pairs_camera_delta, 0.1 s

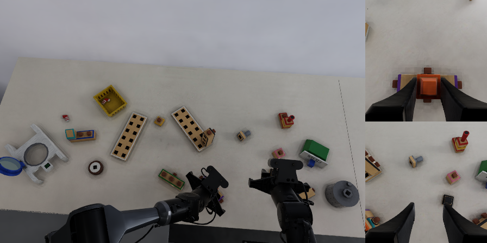R 273 161 797, 5 -25 97, 100 8 -3, 41. L 100 229 888, 39 2 92, 64 71 -29, 31. Camera 966, 0 -39 -92

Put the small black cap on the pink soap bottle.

R: position x=+0 y=+0 z=+0 grip=-1 | L: position x=-3 y=+5 z=+5 rotation rx=-0.2 ry=-0.6 rz=+0.3 grip=-31
